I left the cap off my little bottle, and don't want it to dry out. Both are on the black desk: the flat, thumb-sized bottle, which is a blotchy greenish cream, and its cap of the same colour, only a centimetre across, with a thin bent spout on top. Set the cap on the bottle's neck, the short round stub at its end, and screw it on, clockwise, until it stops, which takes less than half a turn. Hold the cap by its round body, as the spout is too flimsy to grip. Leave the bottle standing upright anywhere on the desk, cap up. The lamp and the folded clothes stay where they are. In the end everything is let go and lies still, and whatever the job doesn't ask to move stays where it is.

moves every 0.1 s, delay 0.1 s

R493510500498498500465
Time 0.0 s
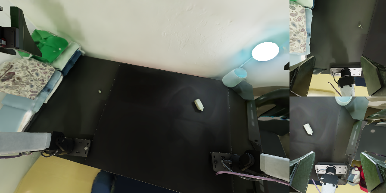C567 R603567300502590544600502491087 L399564317503589546600501491087

R486519499496497499465
R478529498493495499478
R473529498494494498500
R476526498496495497500
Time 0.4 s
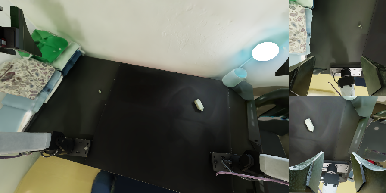C567 R597575300498593536600504496052 L399564317503589546600501491087

R478526497497496496500
R478525497497496496500
R478525498497496496500
R478526499497496497500
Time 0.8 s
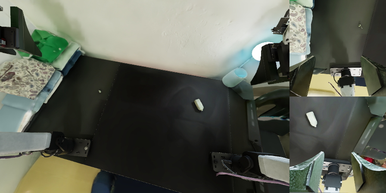C567 R588587299496596527600503505052 L399564317503589546600501491087

R477528499496497497500
R478529499495497497500
R477532499494496496500
R477536500493496496500
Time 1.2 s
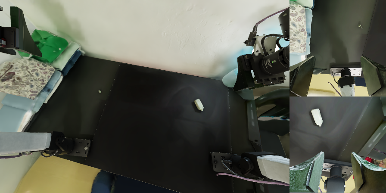C567 R580596298496598522599502511052 L399564317503589546600501491087

R477536499492496496500
R477536499492496496500
R477536499493496497500
R478535498493496497500
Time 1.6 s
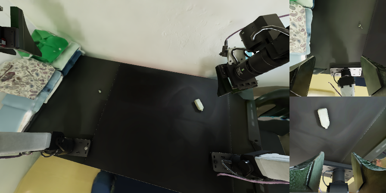C567 R571607297496599513598502518052 L399564317503589546600501491087

R481535498493496497500
R484533498493496497500
R487530497494497497500
R490525496494497497500
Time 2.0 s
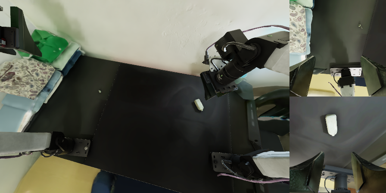C567 R565618298497600506597502524052 L399564317503589546600501491087

R492519495495498498500
R496516495496498498500
R499515494496499498500
R500514493496499498500
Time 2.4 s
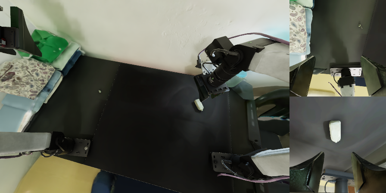C567 R562624298497600504597502526052 L399564317503589546600501491087

R500513493496499498500
R500513493495498498500
R500512493495498498500
R501512492495498498500
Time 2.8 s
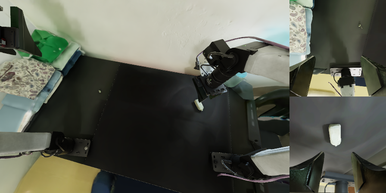C567 R562627298498600503597502526052 L399564317503589546600501491087

R501508491496498498500
R501505491496498498500
R501504492496498499500
R501503491496498498500
